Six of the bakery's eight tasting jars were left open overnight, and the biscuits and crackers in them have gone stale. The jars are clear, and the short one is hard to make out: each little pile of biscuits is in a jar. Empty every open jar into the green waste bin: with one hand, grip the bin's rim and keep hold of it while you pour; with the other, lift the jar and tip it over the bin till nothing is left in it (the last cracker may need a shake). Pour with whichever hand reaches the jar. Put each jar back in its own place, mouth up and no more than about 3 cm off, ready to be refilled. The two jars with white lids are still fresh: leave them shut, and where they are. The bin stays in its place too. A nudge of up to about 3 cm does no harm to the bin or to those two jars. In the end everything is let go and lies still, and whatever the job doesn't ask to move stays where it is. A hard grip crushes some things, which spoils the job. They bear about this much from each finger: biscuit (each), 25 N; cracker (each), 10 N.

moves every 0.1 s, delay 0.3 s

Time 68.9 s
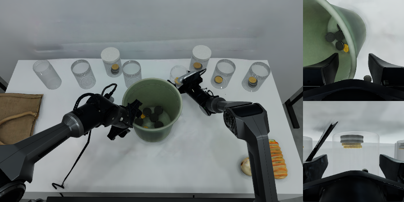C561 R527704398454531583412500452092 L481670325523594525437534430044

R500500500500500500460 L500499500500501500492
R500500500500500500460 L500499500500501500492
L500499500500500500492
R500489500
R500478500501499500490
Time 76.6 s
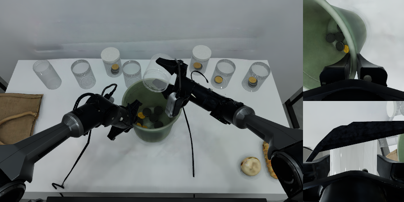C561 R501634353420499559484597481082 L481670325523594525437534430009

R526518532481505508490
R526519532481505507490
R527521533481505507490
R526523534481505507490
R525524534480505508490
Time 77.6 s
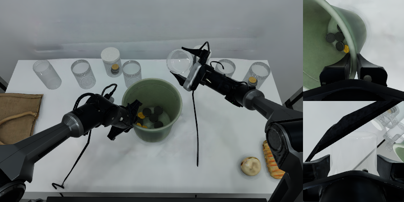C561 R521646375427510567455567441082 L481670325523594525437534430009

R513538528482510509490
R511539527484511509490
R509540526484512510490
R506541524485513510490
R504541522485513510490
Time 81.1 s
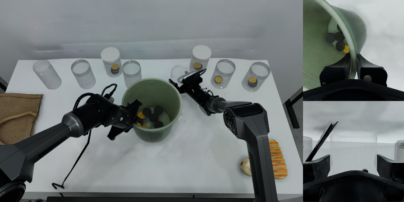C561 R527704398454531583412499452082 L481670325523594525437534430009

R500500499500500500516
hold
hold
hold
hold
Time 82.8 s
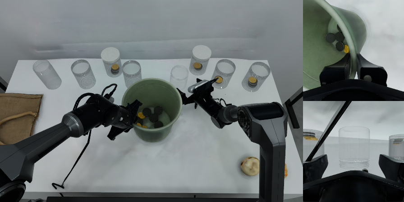C561 R537697381457531585411499455099 L481670325523594525437534430009

R545488496500512500500
R545489497500512500500
R546490499500512500500
R546491500500512500500
R546492502500512500500
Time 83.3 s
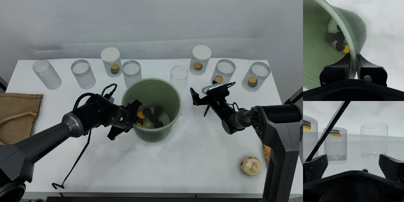C561 R553693377471531590405500469099 L481670325523594525437534430009

R543493503500511500500
R532496502499509500500
R527499503498507500500
R524501505498506500500
R524501506499506500500
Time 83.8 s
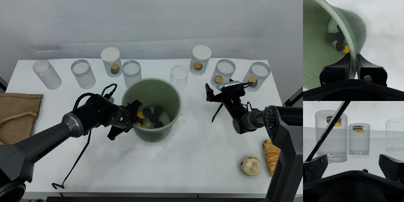C561 R568689378483530594402500482099 L481670325523594525437534430009

R522499507499506500500
R516501505499505500500
R512504506499504500500
R510506507499503500500
R509508508
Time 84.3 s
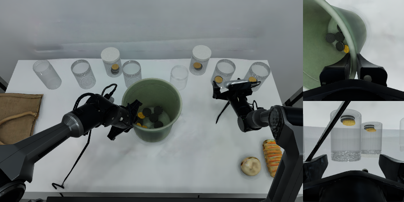C561 R576688380490530595401500490099 L481670325523594525437534430009

R509509507
R510509507498502500500
R509508506498502501500
R508506504
R506505502
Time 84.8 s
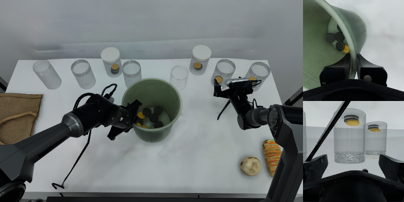C561 R578689382492530595400500492099 L481670325523594525437534430009

R506504501
R506504500
R506504500
R504504500
R502503500
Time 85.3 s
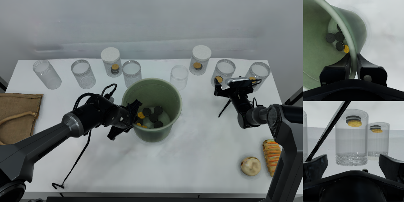C561 R579690384493530595400500492099 L481670325523594525437534430009

hold
hold
hold
hold
R499504513
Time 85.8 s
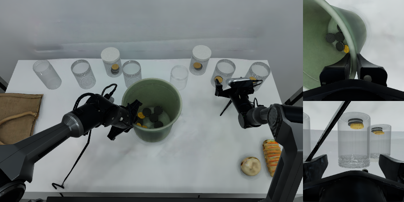C561 R581691384494531595400500494099 L481670325523594525437534430009

R498508525
R498508522
R496508520
R495508519
R493508519
R493507517
R493506514
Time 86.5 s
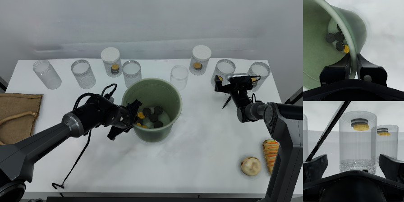C561 R582694390495531595400500495099 L481670325523594525437534430009

R494504511
R495504509
R494503508
R494503508
R494503509
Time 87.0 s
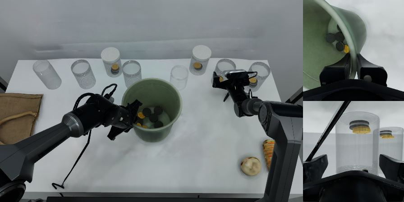C561 R581697398495531595400500494099 L481670325523594525437534430009

R494502506
R494501503
R495500501
R495500501
R495499501
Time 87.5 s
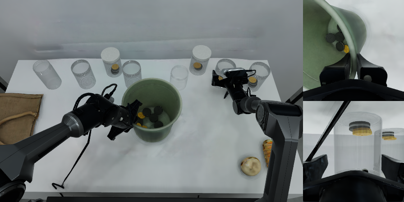C561 R581698401495532595400500495099 L481670325523594525437534430009

R495499500
R497499500
hold
hold
hold
R500500500500500500460
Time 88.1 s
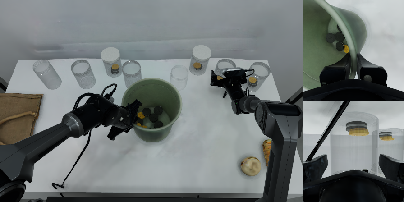C561 R580698401494532595400500494099 L481670325523594525437534430009

R500500500500500500460
R500500500500500500460
R501500500500500500460
R500500500501500499460
R500500500500500500460
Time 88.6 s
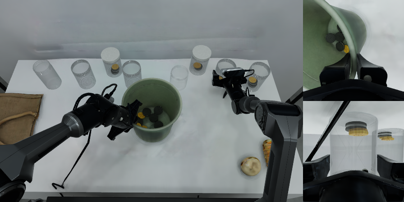C561 R580698401494532595400500494083 L481670325523594525437534430009

R499489499501500499490
R498479499
R489463493503496497490
R481449489506493495490
R469445482510489492490
R461447478512486489490
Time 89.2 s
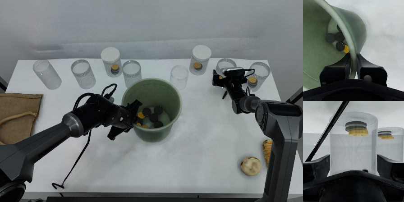C561 R580696400494532595400500494083 L481670325523594525437534430009

R458454476513485489490
R458458475512485489490
R460461476512485490490
R462462476512486490490
R463463477512486491490
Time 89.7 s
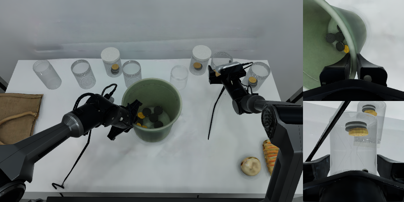C561 R568678394483523596403511480083 L481670325523594525437534430009

R464464477512487491490
R464466477512487492490
R465468477511487492490
R466470477511487492490
R467471477511488492490
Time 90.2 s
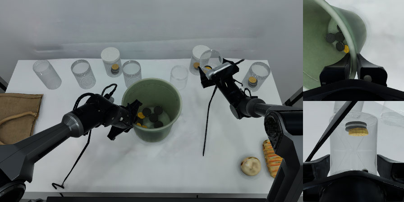C561 R553665386468514594410526465083 L481670325523594525437534430009

R467471477511488492490
R467471477511488492490
R467472477511488491490
R467473476511488491490
R466475475511488491490
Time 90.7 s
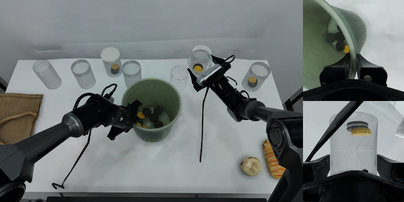C561 R540654378454508588420540455083 L481670325523594525437534430009

R467476475511488492490
R466478475510488492490
R466479474510488492490
R466480474510488492490
R466482474510489492490
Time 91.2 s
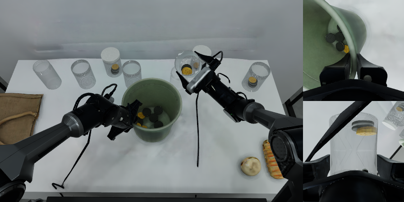C561 R526645370440503580434555449083 L481670325523594525437534430009

R467485475511489491490
R470487477511490492490
R477489482509492493490
R481489485509494493490
R484489487510495493490
